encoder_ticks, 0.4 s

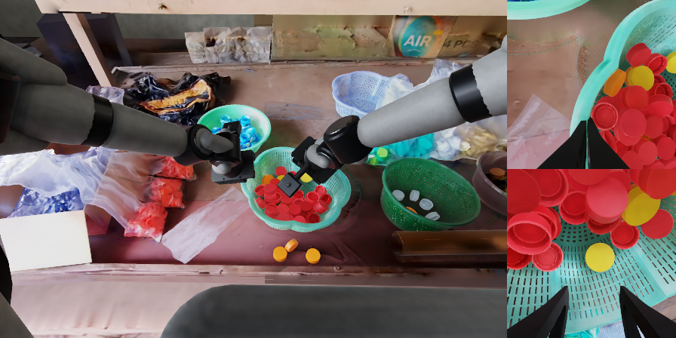R joints -88 23 -110 -91 -3 28 -32, 517 -85 88, 43 -8 -90, 66 70 26, 42. L joints -76 38 -101 -92 123 5 18, 501 87 86, 46 -31 -83, -11 -95 30, 1. Torso joints 612. Base. Camera 62 59 564, 69 1 -72, 2 -100 0
1048,2304,792,1007,2011,2371,1679,42,1181,2478,899,1006,3453,2106,2248,1,612,0,0,2048

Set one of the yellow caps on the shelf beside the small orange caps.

1073,2290,792,1038,2000,2369,1685,43,1181,2478,899,1006,3453,2106,2248,0,612,0,0,2048
